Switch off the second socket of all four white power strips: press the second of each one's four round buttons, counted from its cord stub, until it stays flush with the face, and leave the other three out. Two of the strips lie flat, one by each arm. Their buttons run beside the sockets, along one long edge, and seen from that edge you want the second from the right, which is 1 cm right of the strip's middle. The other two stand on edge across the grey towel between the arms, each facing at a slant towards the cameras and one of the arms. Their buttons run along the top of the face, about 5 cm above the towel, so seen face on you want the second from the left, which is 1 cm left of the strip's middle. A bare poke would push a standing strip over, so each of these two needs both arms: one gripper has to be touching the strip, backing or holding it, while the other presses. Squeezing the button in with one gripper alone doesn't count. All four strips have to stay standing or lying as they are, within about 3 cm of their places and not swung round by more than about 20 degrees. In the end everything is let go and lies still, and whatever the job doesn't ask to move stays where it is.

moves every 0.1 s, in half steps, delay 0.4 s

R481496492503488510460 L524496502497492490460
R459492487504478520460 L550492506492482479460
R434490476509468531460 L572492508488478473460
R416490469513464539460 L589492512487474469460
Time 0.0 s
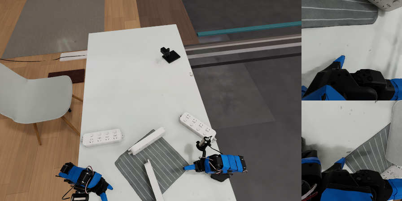C558 R547722298457591499589542520114 L455723272554581479456549576114

R410494468515466539460 L597488514487476463460
R408496468517470540460 L603486517487478461460
R424496474513478531464 L591486516489482465464
R438500477510484525478 L571488516492486473478
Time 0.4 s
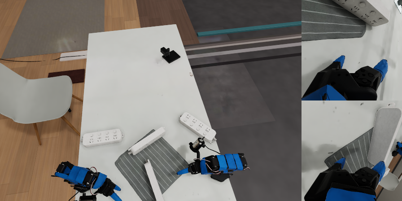C558 R532717293435575492567562539058 L469721271570568479460562567058

R454500480506488519492 L552490520494486481493
R467502481505490508500 L538490523495486488500
R484500495504496504500 L519494514499492494500
R497502508500502500500 L504496504500498498500
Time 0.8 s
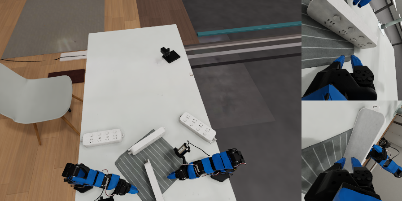C558 R514716287419557486541573555004 L487720272586548483469575558004

R501504508 L500498504
R500500504 L500498504
R500500504 L499498506
R500500504 L501498506
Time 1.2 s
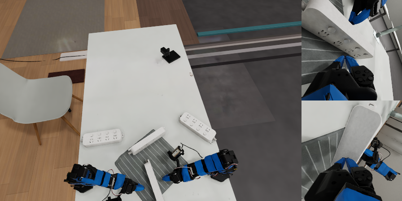C558 R510716285418554483537573558003 L492719274588544485470577556003

R500502504 L501498506
R500500504 L501498506
R500500504 L501498506
R500500504 L501496508
R500502504 L501498508
R500502504 L501500506
R500500504 L501498506
R500500504 L501496506
R500500504 L501498506
R500500504 L501498506
R500500504 L501498508
R500500504 L501498508
R500502504 L501498508
R500502504 L501498506
R500500504 L501498506
R500500504 L501498506
R500500504 L501498506
R500500504 L499498506
R500500504 L499498506
R500500504 L501498506
R500502504 L501498506
R488504503 L512496519500492498500
R476502502502502500500 L521494532498486498500
R472502498 L528494530498486498500
R476504498502500500500 L526496520500490500500
R482504498 L521498518500492500500
R486502499 L517498517500492500500
R488496499502500502500 L514490519498492496500
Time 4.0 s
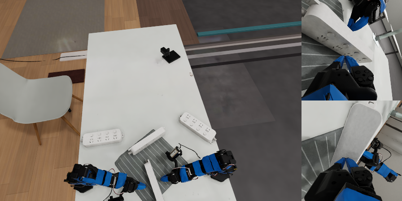C558 R507716284418555483537573558003 L495718276590543489469578555003

R490492499501500506500 L516480519499492490500
R492492499 L510484519499492492500
R492490499499500506500 L512480521499492490500
R490488497499500508505 L514474521499492486500
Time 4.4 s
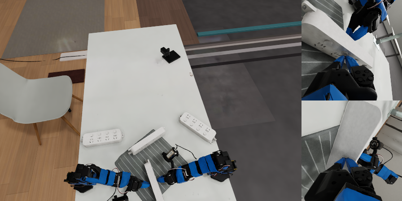C558 R504716283418554483537573558002 L498717277590543491469578554003

R490486497501498508505 L514472523499492486500
R490488497501498508505 L514476523499490488500
R488484497499498508505 L514474525499490486500
R488482495499498510505 L516468527499490484500
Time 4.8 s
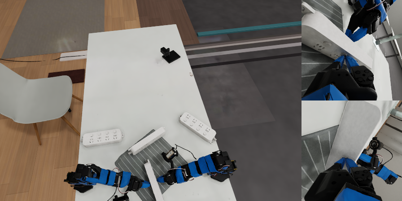C558 R504716283418554483536573558001 L499717277590543491468578554003

R488480495499498510506 L516466527499490484500
R488480495499498510506 L518462530500490482500
R488482497499498510506 L518464528500490482500
R488482497499498510506 L516464527500490482500
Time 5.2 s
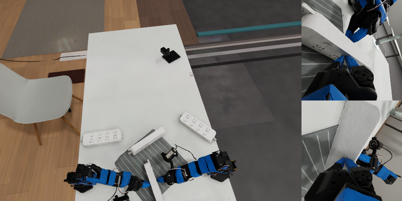C558 R504716283418554483536573558000 L499717277590543491468578554003

R488480495499498510506 L516464527500490482500
R488480495499498510506 L516464527498490482500
R488482497499498510506 L516464527498490482500
R488482497499498510506 L516466527499490484500
R488480495499498510506 L516466527499490484500
R488480495499498510506 L516466527500490482500
R496494502500500504506 L506490519499492494500
R501508506502502496506 L495514510499496506500
R517506511502502496506 L482514504499498506500
R531504517502504498506 L468510497500502504500
R528500520502506498505 L465480511486490505500
R516496519500506502500 L472446526474478504500
R506490529500510504500 L484446549459462505500
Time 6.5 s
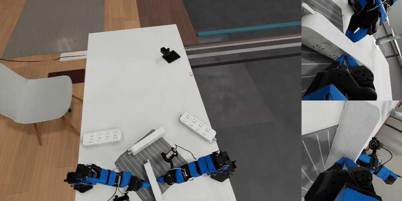C558 R504716283418554483536573558001 L498717277590543491468578554003

R503490534502514502500 L494462574447444508500
R495486536502514502500 L497466578443440505500
R493490536502514502500 L498466576444440499500
R491492537502516504500 L494472576446440495500
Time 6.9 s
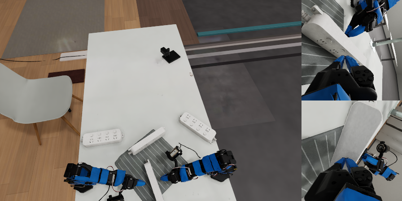C558 R508715286417554486537573557002 L492710281588546494458584533003

R487492539499516506500 L492474576448440496500
R487498537502516504500 L490476575446438493500
R489504537502514504500 L488478575447436491500
R489508537502514504500 L486484573449438490500
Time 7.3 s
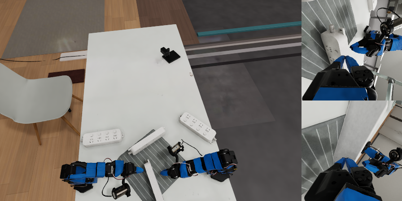C558 R508713292416553493542573553002 L491705295584553511451584475003

R489512537502514502500 L486486573451438488500
R489512537502514502500 L484488571451438488500
R489512535502514504500 L484486571451436484500
R489510535502514504500 L482490569451436482500
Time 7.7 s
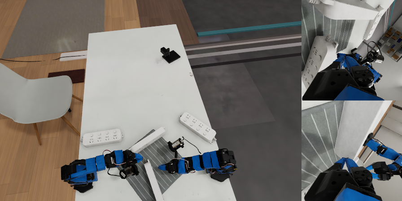C558 R506713299414550501544575549002 L490700308579555526479565427003

R491510537502514502500 L480492567454436480500
R491508539502514504500 L482496565456436478500
R489508537502514504500 L482500565456434478500
R489504539502512504500 L481506565456434476500
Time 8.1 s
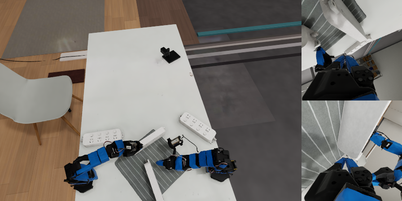C558 R503716304413548508546576546002 L488697322570561538522532408003

R491502539502512504500 L483510563460434475500
R489500537502512502500 L485540557462440477500
R487500535502510502500 L486566551468446479500
R489500531502510502500 L489576535479464486500
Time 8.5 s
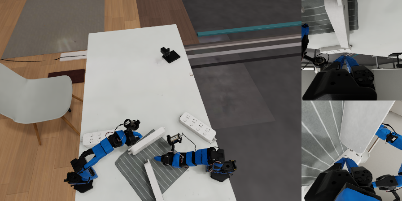C558 R501717311412546515548577542002 L486698334560566546565494424003

R494502526500508500500 L492572521491480491500
R496506526500508498500 L498564502492490497500
R500508528500508496500 L501550492492496499500
R501504514 L498518502498496498500
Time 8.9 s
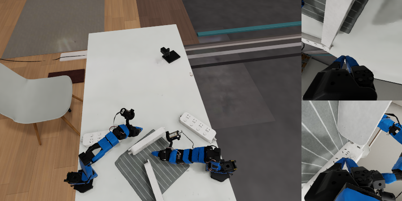C558 R498716316412543521547578540002 L485708344553569550584468456003

R502500502500500500500 L491496513502494498500
L493492513
L493496509
R502502504 L494498505
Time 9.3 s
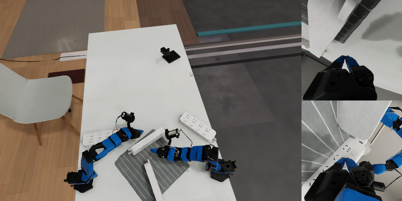C558 R497716319413543524549578538002 L485718344551571549585466461003

R502502504 L496500506
L496500506
L495498508
L495498508
L495496508
L496498506
L496498506
L496498506
L496498506
L493498507
L493498507
L495498508
L496498506
L496498506
L495498508
L495498508
L496498506
L496498506
L493498507
L495498508
L496498506
L496498506
R493498509500502500500 L502496496502502498500
R484498521500504500500 L509494483502506498500
R484496525500506500500 L509496483502506498500
R486498521500506498500 L515496483502508498500
R489500517 L511498489
R491500515 L509498493502504498500
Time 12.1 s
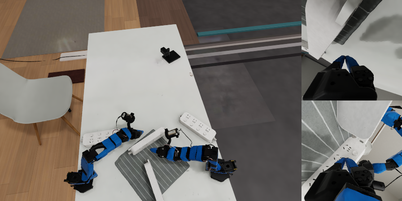C558 R496716321413543525549578538002 L485718343551571548585466460003

R495490518502504504500 L505508488500504502500
R494480522503506508500 L504516482496506504500
R497486516501504506500 L501512488
R496480518503506508500 L503514486496504504500
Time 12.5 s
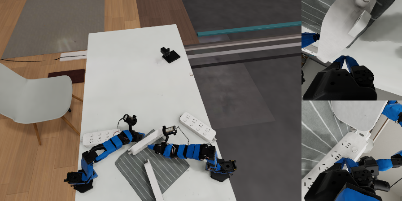C558 R493716325414543527551578536002 L488718339554571546583466456003

R496474524503506510500 L504518480495506508500
R498472526503508510500 L506520478495508508500
R498476524503508510500 L506520478496508506500
R498476526503508510500 L506522476493508507500
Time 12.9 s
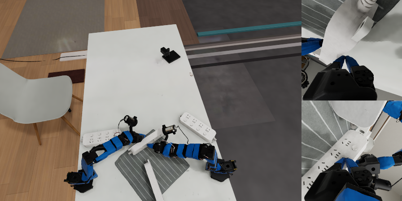C558 R493715325414543528551578536002 L488719338554571545582466455003

R499472530505508512500 L506524472493508509500
R499468532505510514500 L507528468493510509500
R499466534505510514500 L507532466491510511500
R499466536507510515500 L505532464491512511500
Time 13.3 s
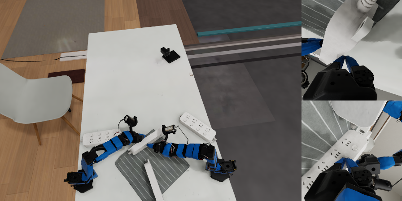C558 R493715326414543528551578536002 L488719338554571545582466455003

R499466534505510514500 L507530466493512511500
R499466532505510514500 L507530468491510511500
R499466532505510514500 L505530466491510511500
R499468532505510514500 L505530466493510511500
R501468532505510514500 L507528468493510509500
R499468532505510514500 L507530466491510511500
R499468532505510512500 L507530466493512511500
R501466532505510514500 L507530468493510511500
R501466532505510514500 L505530466491510511500
R499468532505510514500 L507530466491510511500
R499468532505510512500 L507528468493510509500
R501466532505510514500 L505530466493510511500
R501468532505510514500 L507528466493510511500
R501462536507510515500 L505534462491512513500
R501458540507512517500 L506538458491514513500
R500454542508512519500 L506542454489514515500
R500454542508512519500 L506542454489514517500
R500456542506512519500 L506540454489514515500
R500456542506512519500 L506540454489514515500
R501458540507512517500 L506540456489514515500
R501458540507512517500 L506540456489514515500
R500456542508512519500 L506540454489514515500
R500456542508512519500 L506540456489514515500
R501456540506512519500 L506540456489514515500
R501456540506512519500 L506540454489514515500
R503488514502504504500 L503508486498504502500
R503518488497496492500 L500478518507494491500
R512516479499494494500 L492480527507492493500
R521514468498492496500 L481484535504488494500
R548504480495500490500 L453486534502482500500
R568490498495508486500 L429488530499480506500
R590482530490524479500 L406486516499480512500
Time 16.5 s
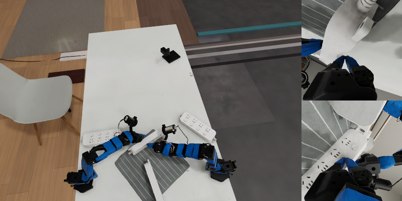C558 R494716326415544529552578536002 L488719338554571545582466455003

R606478555486536473500 L391488503497480516500
R607466563486544475500 L386480500495476516500
R605460563484548477500 L388476499495474516500
R605466563484552479500 L388476497495470514500
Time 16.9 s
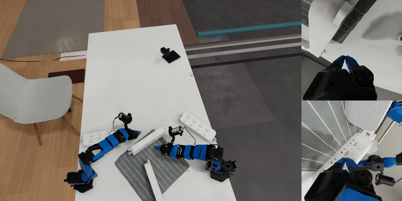C558 R508716325423556531563572529002 L477716342547573550588469463003

R605468565483556483500 L388482495491468513500
R605486565479560484500 L390500495491466511500
R603502563479560486500 L394516495491464511500
R584522547483548491500 L414530495491468507500
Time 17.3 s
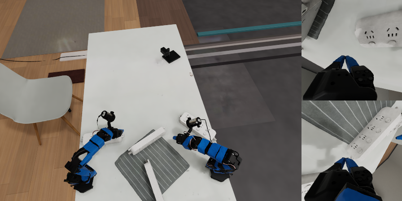C558 R532711338451575543582557495002 L454711342529579554596478481003

R567534534488538495500 L434534496496472504500
R549534518492526497500 L454532498498480502500
R537534509494520498500 L464530497498484502500
R514516503498508500500 L482514500500492500500
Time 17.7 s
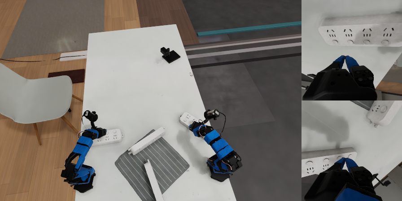C558 R553711349478586546578545455002 L433714341510585551599486505003

R498498500 L496500502502498500500
R494494501 L498494504
R498498502 L496498502
L496498502
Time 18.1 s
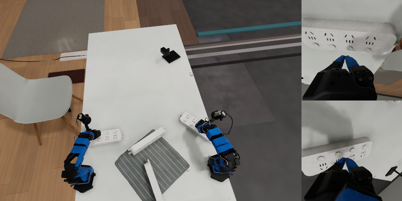C558 R560717352485588546571542443002 L427719341504586552598486515003

L496498502
L494498501
L494500501
L496500502
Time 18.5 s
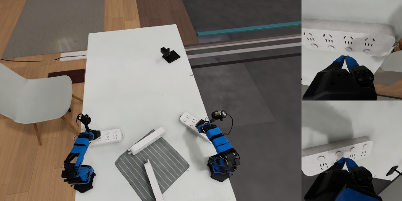C558 R560716352485587546571542444002 L427719341504586552598486515003

L496498502
L494498501
L494500501
L496500502
L496498502
L494498501
L494500501
L496500502
L496498502
L494498501
L494500501
L496500502
L494498501
L494498501
L496500502
L496500502
L494498501
L494498501
R508510499502502500500 L484510503502494500500
R516522495502506500500 L474522502502488502500
R514526495 L480524498500490500500
R508522499 L488522497
R507526491494502498500 L491524491494498501500
R510532481484502495500 L492528481486496501500
R509520487488502497500 L493518487490496501500
R509522485488502495500 L492522481488496501500
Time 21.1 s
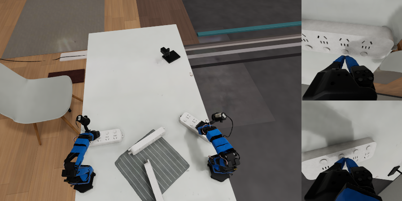C558 R561720352485586548570544444002 L425722342503585553598486517003

R510528479484502495500 L492528475484496501500
R512532477480502494500 L492530471480496500500
R512530479482502495500 L492528475482496500500
R512530477482502495500 L492530471480496500500
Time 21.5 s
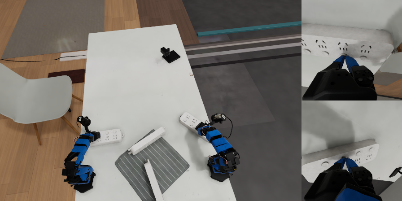C558 R561721351486587546571542443002 L425723341503586552598487517003

R512532473480502494500 L491534467478496500500
R513534469479502492500 L491536465476496500500
R515536467477502492500 L491538461474496502500
R515538465475502492500 L491538459472496502500
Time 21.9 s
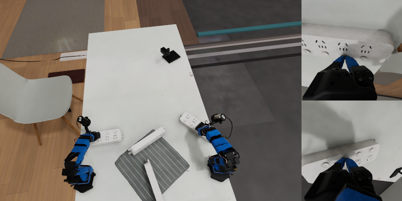C558 R561722351486588546571542443002 L425724341503586552598487517003

R515538467477502492500 L491536461474496500500
R515536467477502492500 L493536463476496500500
R515536467477502492500 L493536463476496500500
R515536467477502492500 L491536461474496502500
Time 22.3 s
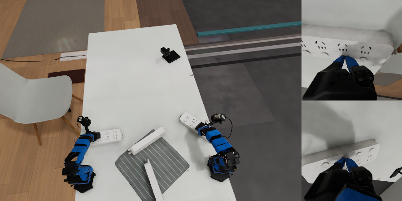C558 R561722351486588546571542443002 L425724341503586551598487517003

R515536467477502492500 L491536463474496502500
R515536467477502492500 L493536463476496500500
R515536467477502492500 L491536461476496500500
R515536467477502492500 L491536461474496502500
R507512489492502497500 L493512487492496499500
R501488510508502503500 L493488513510496499500
R503474510508502501500 L493474511510496501500
R501460508506500501500 L491460509508496501500
R504440502506502501522 L492438505508502503521
R506428497504502500522 L492426501505508506521
R507430491504502500540 L491430493505518512539
R507438485504500500529 L491434489504526518529
R507450485504500500531 L491448491505524516531
R507460487506502501518 L491458493509522515518
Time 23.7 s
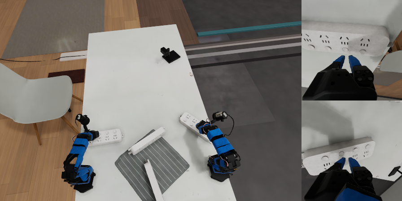C558 R561713350486588545571541442021 L425715340503587550599490513021

R505482492502502500510 L490480495505510508510
R504502498 L492498501500498502500
R504504500 L494504501
R504502500 L494500501
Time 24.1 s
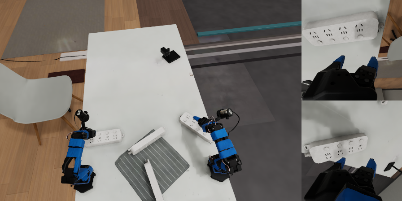C558 R562702347485587547570542443061 L425704337503586551600502491062

R504502498 L492500499
R504502498 L492500499
R504502500 L494500501
R504502500 L494500501
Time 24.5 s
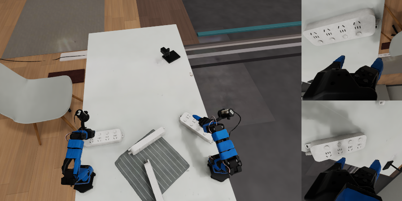C558 R562702347485587547570543443063 L425703337503585552599502490063

R504502498 L492500499
R504502498 L492500499
R504502500 L494500501
R504502500 L494500501
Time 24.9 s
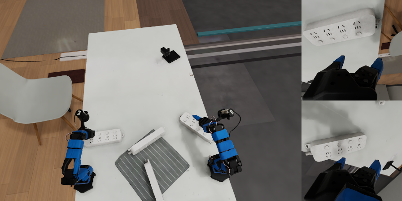C558 R562702347485587547570543443063 L425703337503585552599502490063

R504502498 L492500499
R504502498 L492500499
R504502500 L494500501
R504502500 L494500501
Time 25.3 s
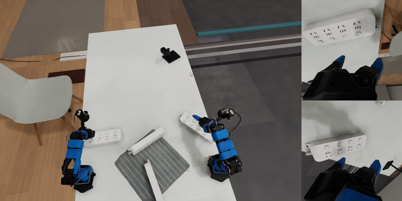C558 R562702347485587547570543443063 L425703337503585552599502490063

R504502498 L492500499
R504502498 L492500499
R504502500 L494500501
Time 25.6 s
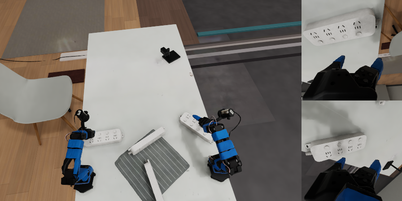C558 R562702347485587547570543443063 L425703337503585552599502490063

R504502500 L494500501
R504502498 L492500499
R504502498 L492500499
R504502500 L494500501
R504502500 L494500501
R504502498 L492500499
R504502498 L492500499
R504502500 L494500501
R504502500 L494500501
R504502498 L492500499
R504502498 L492500499
R504502500 L494500501
R504502500 L494500501
R504502498 L492500499
R504502498 L492500499
R504502500 L494500501
R504502500 L494500501
R504502498 L492500499
done
